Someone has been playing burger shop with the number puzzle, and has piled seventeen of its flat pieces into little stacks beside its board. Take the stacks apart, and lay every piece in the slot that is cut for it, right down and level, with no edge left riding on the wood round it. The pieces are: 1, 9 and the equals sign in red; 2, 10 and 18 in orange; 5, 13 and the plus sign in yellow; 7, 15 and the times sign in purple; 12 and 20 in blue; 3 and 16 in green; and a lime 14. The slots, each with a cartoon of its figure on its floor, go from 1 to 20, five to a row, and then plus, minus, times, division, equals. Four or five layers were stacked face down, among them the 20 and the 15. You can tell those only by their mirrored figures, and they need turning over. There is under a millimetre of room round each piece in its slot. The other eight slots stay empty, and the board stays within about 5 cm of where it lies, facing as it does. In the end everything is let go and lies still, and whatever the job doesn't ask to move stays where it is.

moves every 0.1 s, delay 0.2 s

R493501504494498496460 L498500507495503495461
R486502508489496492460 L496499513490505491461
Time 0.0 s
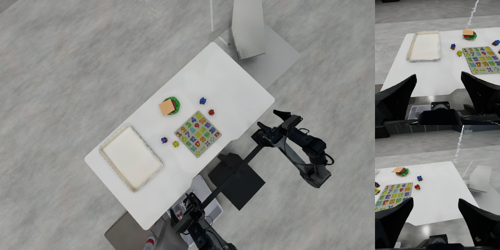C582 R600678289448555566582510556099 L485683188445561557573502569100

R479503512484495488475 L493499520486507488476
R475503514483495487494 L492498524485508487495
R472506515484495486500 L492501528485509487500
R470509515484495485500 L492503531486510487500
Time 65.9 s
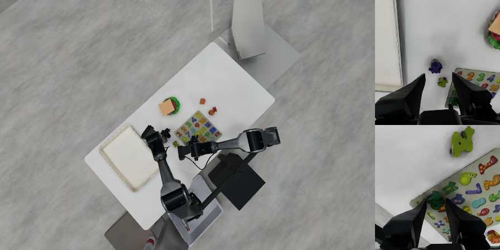C582 R508729250501600500489500599038 L461717264501600500559500581059

hold
R500503499502498500500
R500505497503497501500
R500505498503498501500
R500504499
R500503501
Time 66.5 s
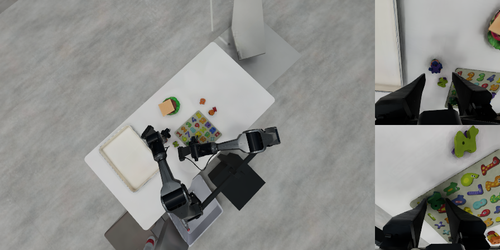C582 R508730249501600502487498599038 L461717264501600499559500581059

R500502501
hold
R500500501500500500514
hold
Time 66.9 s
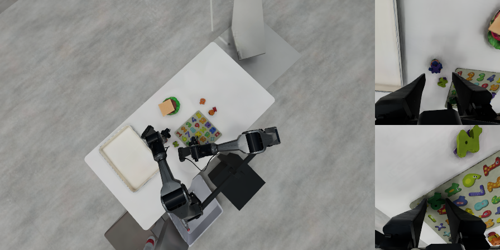C582 R508731249500600503487497599038 L461717264501600499559500581059

R500500501500500500496
R500500501500500500492
R500500501500500500495
hold
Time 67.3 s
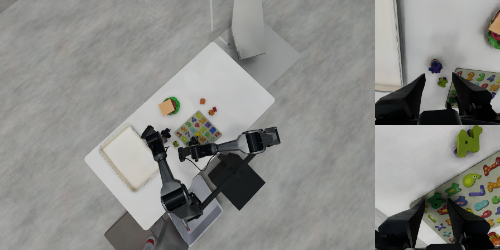C582 R508731249500600503487497599044 L461717264501600499559500581059

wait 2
R500500500
R500500498
R500500497
R500500496
R500500497500500500504
R500500498
hold
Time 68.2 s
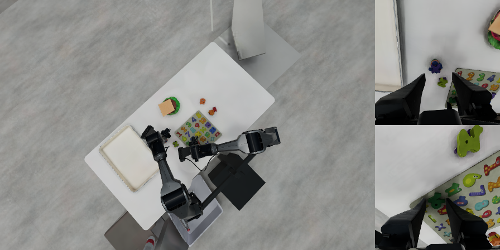C582 R508731249500600503487497599042 L461717264501600499559500581059

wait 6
R500492500500498500500
R500483500500497500500
R503480511500491500515
R505479523500485500515
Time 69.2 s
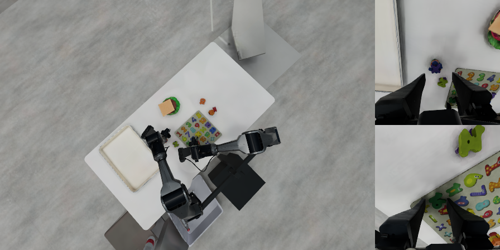C582 R508731249500600503487497599044 L461717264501600499559500581059

R508482534500481500507
R512488541500481499500
R512492535499485499500
R510493529499486499500
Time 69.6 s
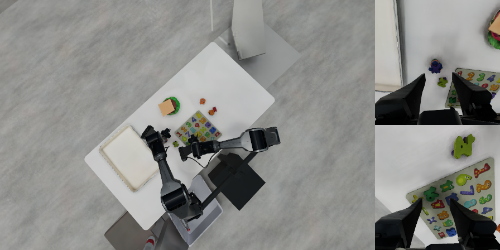C582 R509726255500600503471497596059 L461717264501600499559500581059

R508493523499488500500
R507493520499489501500
R506494517499491501500
R503494512499494501500
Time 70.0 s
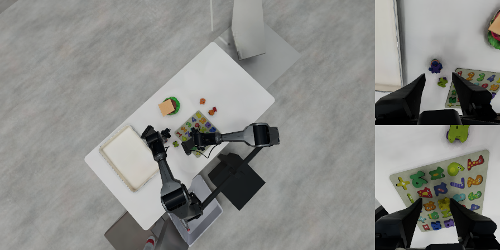C582 R513725264502600503456498590059 L461717264501600499559500581059

R502494510498495501500
R503495509498496501500
R504495510499495501500
R503495510499496502500
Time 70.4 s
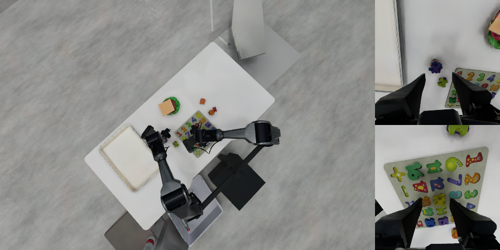C582 R514725268502600502449499586059 L461717264501600499559500581059

R503494509499496502500
R502494507499497502500
R501495505
R500495503
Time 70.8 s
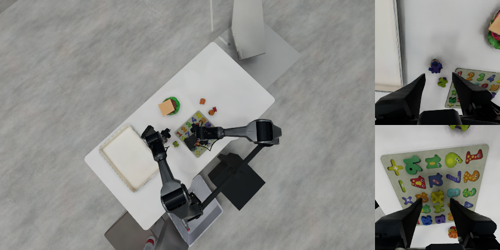C582 R516725270502600502445499583059 L461717264501600499559500581059

R500495502
R500495502
R500495502
R500496501
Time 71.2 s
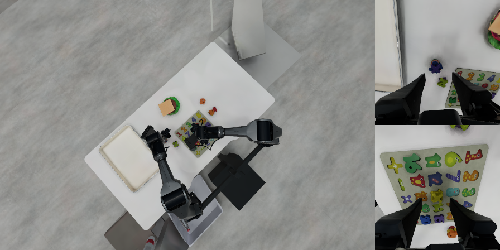C582 R516724271501600502444499583059 L461717264501600499559500581059

R500498500
hold
hold
hold
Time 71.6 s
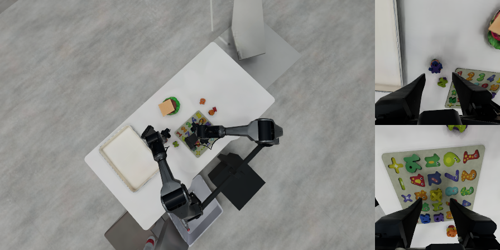C582 R516723271500600501444499583059 L461717264501600499559500581059

R500505501499500500495
R499509501499500500495
R499511501500501500492
R500512501500500499492
R501514500500500499492
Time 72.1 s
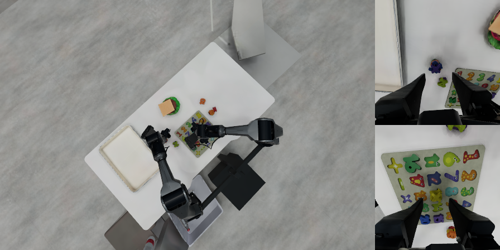C582 R515724272499600501444499583053 L461717264501600499559500581059

R501514500500500498492
R501514500500500498492
R501513500500500498495
R501511500
